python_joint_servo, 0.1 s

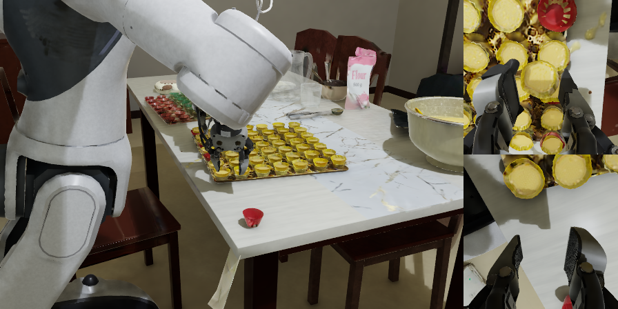R joints -30 -33 2 -127 -36 6 61, 262 -99 62, 12 32 -94, 93 -36 0, 46. L joints -6 -41 31 -114 32 -23 -36, 297 127 78, -4 -33 -94, -99 11 0, 37. Camera -46 -941 450, 32 87 -37, 94 -35 0
right.servo_j([-0.531, -0.583, 0.035, -2.218, -0.627, 0.106, 1.060])
right.gripper.move(0.046)
left.servo_j([-0.111, -0.716, 0.547, -1.984, 0.556, -0.406, -0.622])
left.gripper.move(0.037)

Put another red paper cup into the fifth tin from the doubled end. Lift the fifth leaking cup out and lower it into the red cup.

right.servo_j([-0.551, -0.435, 0.043, -2.263, -0.615, 0.101, 0.994])
right.gripper.move(0.044)
left.servo_j([-0.042, -0.788, 0.485, -1.999, 0.533, -0.336, -0.688])
left.gripper.move(0.034)
